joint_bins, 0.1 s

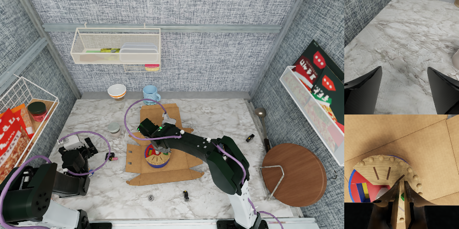R joints 50 121 96 -49 30 61, 337 2 73, 54 -14 -83, -27 -96 -1, 7. L joints 7 90 10 71 -17 -5, 345 399 91, 90 41 -14, 42 -91 4, 72. Camera -76 -17 806, 65 -2 -76, -2 -100 1

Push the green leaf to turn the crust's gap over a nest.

127 128 128 129 127 127 120 125 106 134 101 125 127 119
